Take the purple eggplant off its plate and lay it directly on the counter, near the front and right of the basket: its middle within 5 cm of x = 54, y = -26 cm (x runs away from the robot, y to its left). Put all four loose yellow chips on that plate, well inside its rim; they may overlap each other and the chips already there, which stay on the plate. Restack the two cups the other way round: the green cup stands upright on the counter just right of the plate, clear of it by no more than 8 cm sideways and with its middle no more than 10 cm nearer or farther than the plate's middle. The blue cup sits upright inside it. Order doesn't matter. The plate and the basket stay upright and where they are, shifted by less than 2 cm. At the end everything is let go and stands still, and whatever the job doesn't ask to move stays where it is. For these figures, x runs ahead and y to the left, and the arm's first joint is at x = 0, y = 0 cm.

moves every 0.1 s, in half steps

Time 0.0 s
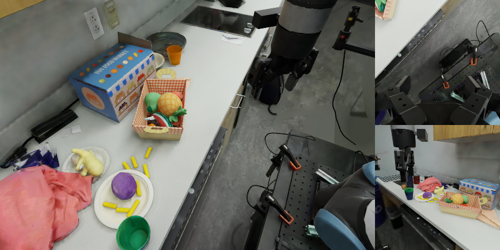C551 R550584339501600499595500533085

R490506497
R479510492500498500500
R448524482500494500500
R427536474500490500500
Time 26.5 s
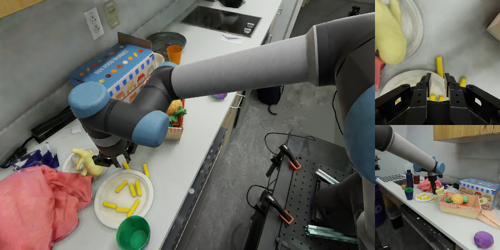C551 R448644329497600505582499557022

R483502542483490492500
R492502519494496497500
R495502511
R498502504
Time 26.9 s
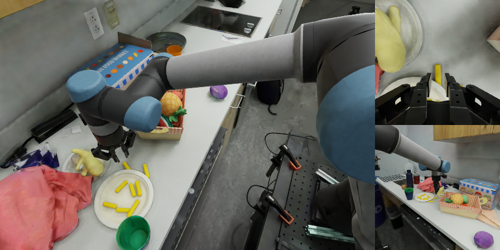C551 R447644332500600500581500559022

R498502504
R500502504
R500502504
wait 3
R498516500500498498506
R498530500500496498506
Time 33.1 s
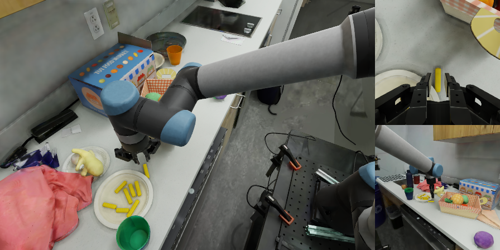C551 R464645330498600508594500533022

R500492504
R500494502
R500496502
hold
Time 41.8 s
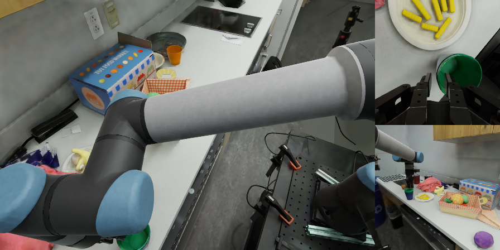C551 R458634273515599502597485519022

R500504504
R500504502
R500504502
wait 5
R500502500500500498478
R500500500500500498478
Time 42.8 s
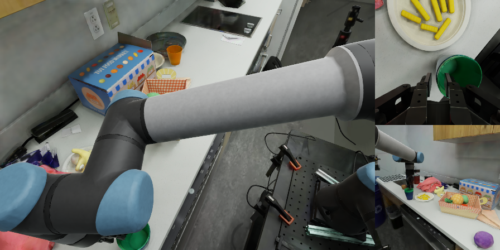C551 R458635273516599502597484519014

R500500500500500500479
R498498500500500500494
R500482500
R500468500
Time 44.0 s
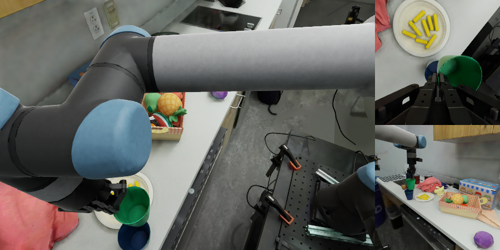C551 R461612285517599502597483519003

R546534636
R546536640
R548540639
R546542638
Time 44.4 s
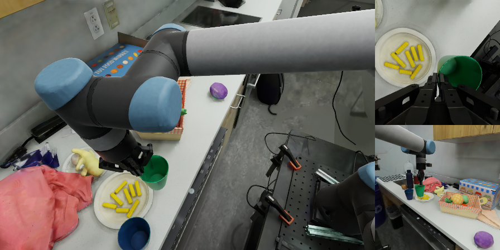C551 R470621310516599502597483519003

R540552616
R531564597
R521562562
R515554543
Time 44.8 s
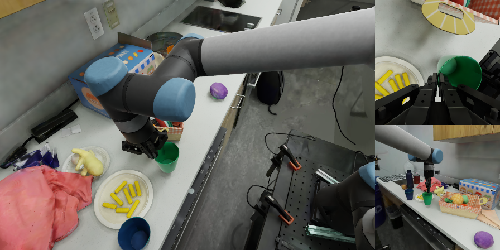C551 R475632326516599502597484519003

R506542517
R503536508
R500520500
R502508500
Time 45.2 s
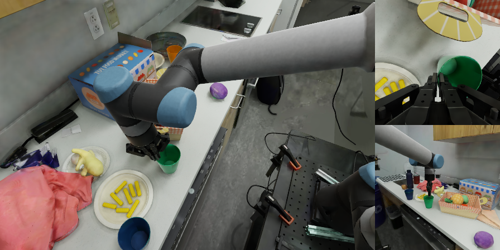C551 R476637328516599502597484519003

hold
hold
hold
R500500500502500500522
R500500500502500500522
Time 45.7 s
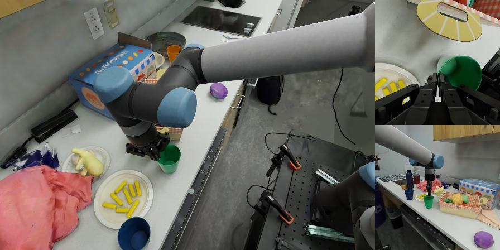C551 R476637328516599503597484519003

R498488500500500500522
R496476496500500500511
R489452491
R484434488
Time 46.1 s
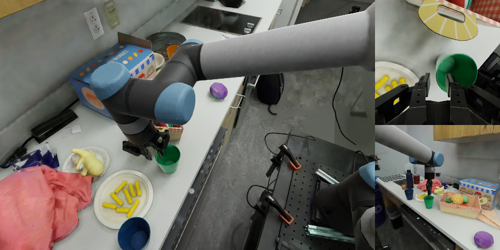C551 R475635328517599503597483519025

R478442462
R475460439
R464482401
R458492382
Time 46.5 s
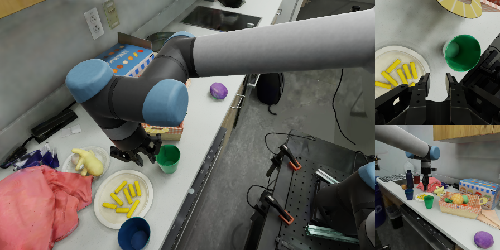C551 R470627316516599503597483519026

R454500366
R456502364
R454502364
R454502362
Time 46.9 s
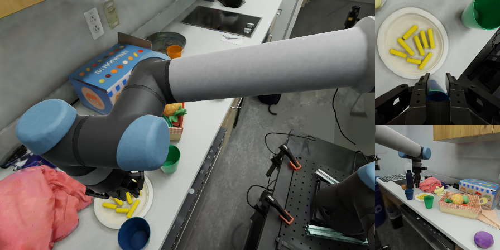C551 R462628292516599503597484519026

R460502378
R465502393
R476502428
R482500450
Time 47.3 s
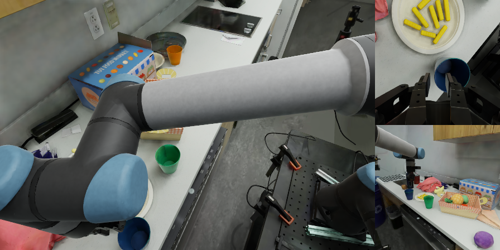C551 R457628276516599503597484519026

R493500477
R496500486
R499500494
R497500494
R497500494
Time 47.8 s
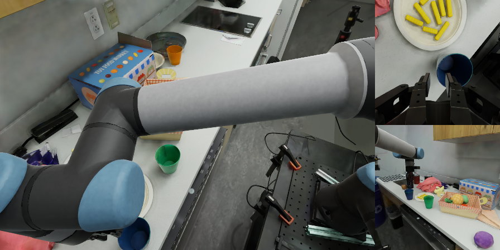C551 R456628273516599503597484519026

hold
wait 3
R502510500
R504520502
R508538501
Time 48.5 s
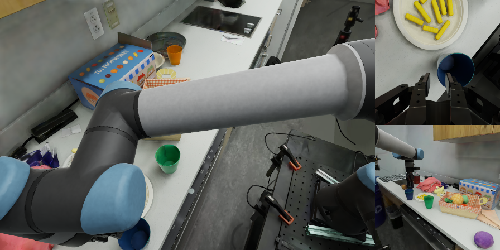C551 R456630273516599503597484519026

R508548501
R508546501
R506536501
R504520502
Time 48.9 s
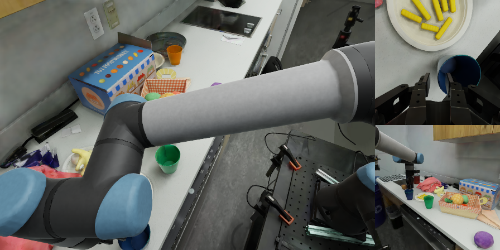C551 R457637273516599503597484519026

R504512502
R502504502
R502504502
hold
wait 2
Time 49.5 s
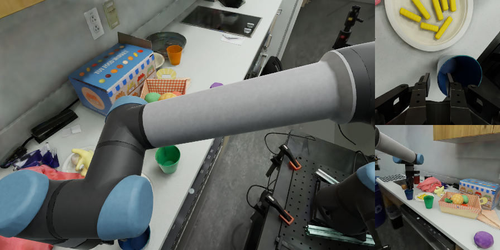C551 R458638273516599503597484519026

R500500502500500500474
R500500502500500500474
R500500502500500500475
R500500502500500500490
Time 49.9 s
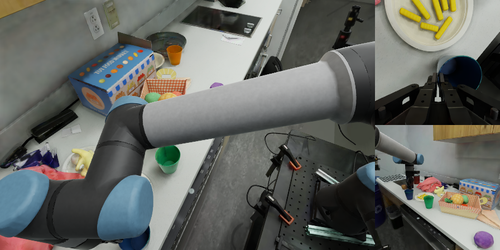C551 R458638273516599503597484519003

R500488502
R500476502
R503444506
R503418510
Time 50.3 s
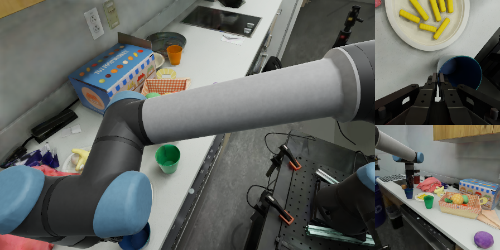C551 R458633273517599503597483519003

R510404537
R517410560
R529426597
R535436615
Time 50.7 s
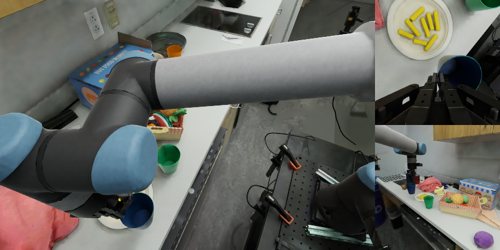C551 R461621282517599503597483519003

R541450630
R542456632
R544472634
R546480634
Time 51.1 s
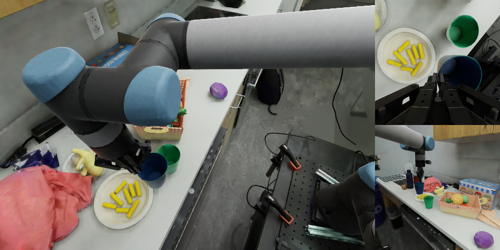C551 R469614309516599503597483519003

R542490618
R536494603
R524496570
R516496549
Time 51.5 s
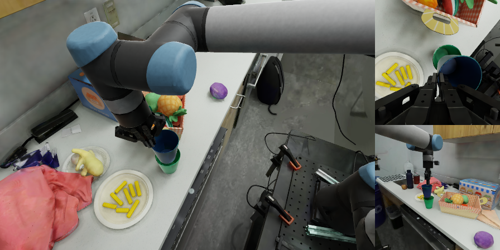C551 R475615325516599503597483519003

R506494519
R503492510
R502492500
R502492500
R500492500
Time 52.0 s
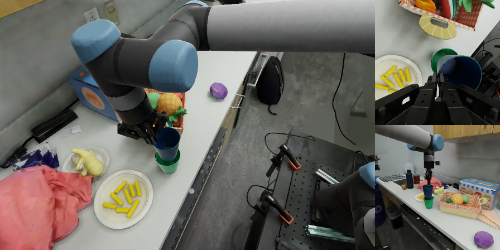C551 R476615328516599503597483519003

R500490500
R500492500
R500496500
hold
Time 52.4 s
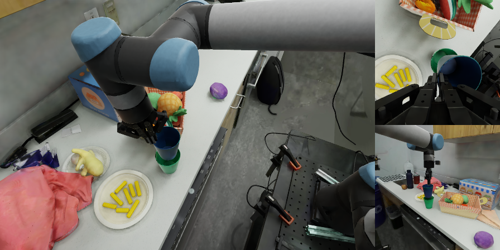C551 R476614328516599503597484519003

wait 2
R498512502
R498528502
R498562502
R500590502
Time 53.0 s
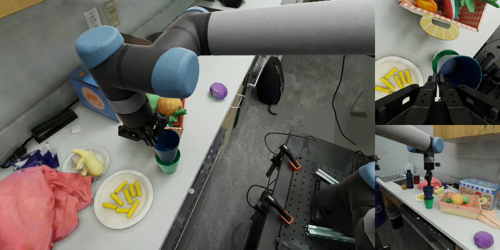C551 R475620328515599504597485519003

R500592500
R502578500
R502556500
R502550500
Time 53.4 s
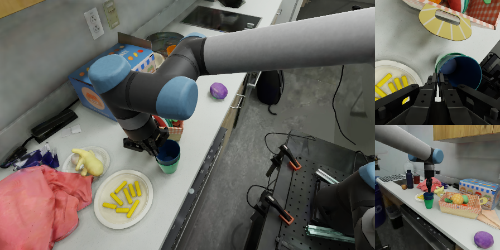C551 R475631328515599504597485519003

R502532500
R502520500
R502510500
R502510500
R502510500
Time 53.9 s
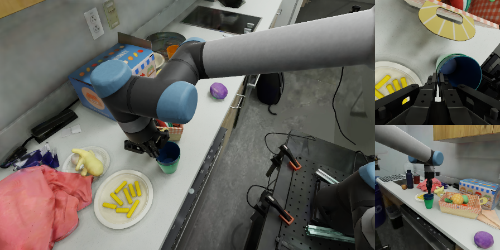C551 R475633328515599504597485519003

R502510500
R500508500
R500506500
hold
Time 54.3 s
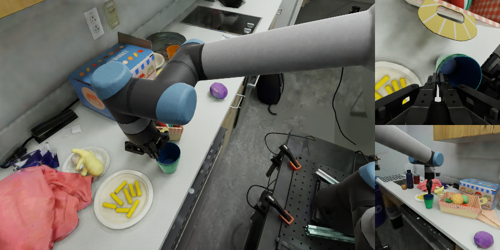C551 R476634328516599503597484519003

hold
hold
R500500500498502502540
R500500500498502502540
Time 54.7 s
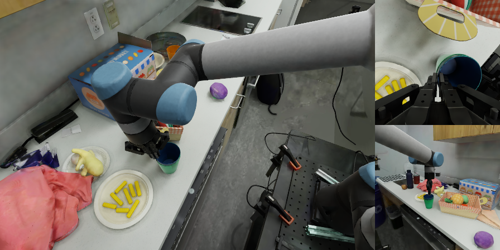C551 R476635328516599503597484519003

R498488500500500500540
R498474500500500500540
R494448497500500502531
R489430491498500504519
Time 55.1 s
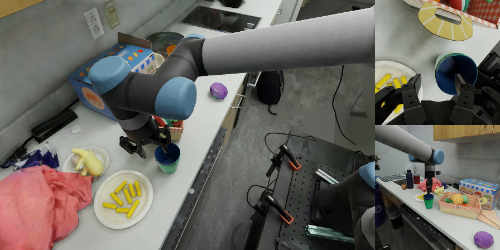C551 R475632328516599502597484519053

R485406476499500512506
R487398459496500519500
R490402451497500523500
R493414455496500521500
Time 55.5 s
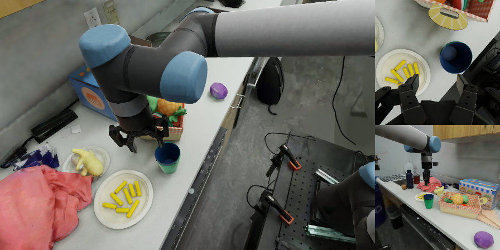C551 R473616323507600501598493519059

R494438466498500514500
R497456476497500510500
R499476488
R499484492
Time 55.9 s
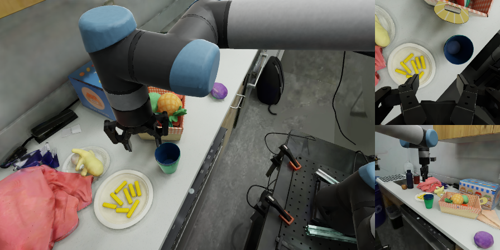C551 R473608319501600499598499519059

R500492496
R500492496
R500492496
R500494496
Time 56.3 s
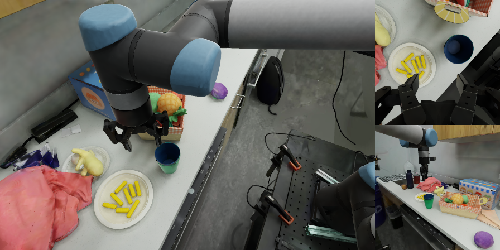C551 R473607318500600499598500519059

R500496498
hold
hold
hold
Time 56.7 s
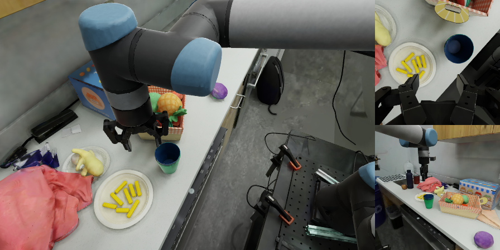C551 R473607318500600499598500519059

hold
hold
hold
hold
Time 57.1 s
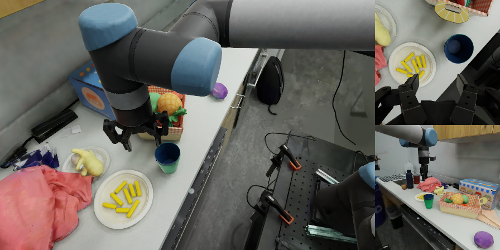C551 R473607318500600499598500519059

hold
hold
hold
hold
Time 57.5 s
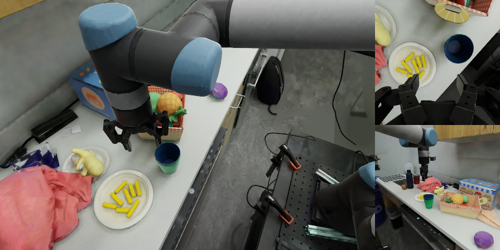C551 R473607318500600499598500519059

done
